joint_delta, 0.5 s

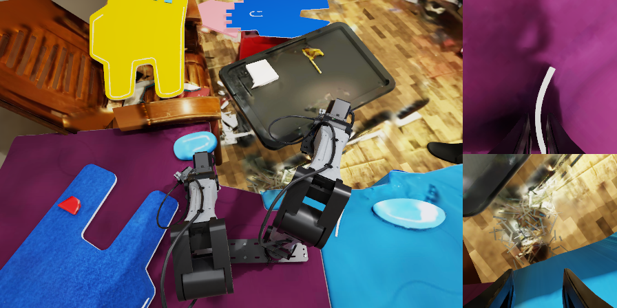R joints -28 86 63 -47 -2 -8, 297 -243 122, 32 -13 -94, -34 -94 2, 41. L joints 7 67 24 -36 -10 -40, 183 143 14, 18 20 -96, 74 -67 0, 15. Camera -104 29 838, 48 1 -88, -2 -100 -2

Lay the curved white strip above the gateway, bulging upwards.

R465503492511489471499 L507502556446501507485
